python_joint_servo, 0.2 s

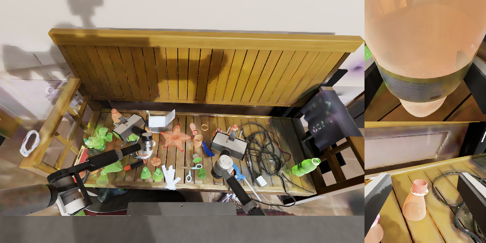R joints 99 -94 -118 -74 -70 57 79, 585 -273 151, 82 -45 -34, -46 -89 8, 50. L joints -110 -96 147 -40 47 82 -119, 685 359 87, 57 69 -45, 75 -66 -6, 48. Torso joints 338. Base. Head 0 57. Camera 145 -1 924, 54 0 -84, 0 -100 0
right.servo_j([1.725, -1.646, -2.052, -1.295, -1.218, 0.991, 1.380])
right.gripper.move(0.050)
left.servo_j([-1.921, -1.678, 2.560, -0.696, 0.828, 1.423, -2.076])
left.gripper.move(0.048)
torso.move(0.338)
base.move(0.000, 0.000, 0.000)
head.move(0.000, 0.998)

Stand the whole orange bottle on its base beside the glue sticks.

left.servo_j([-1.923, -1.686, 2.560, -0.671, 0.831, 1.413, -2.092])
left.gripper.move(0.063)
base.move(0.000, 0.000, -0.001)
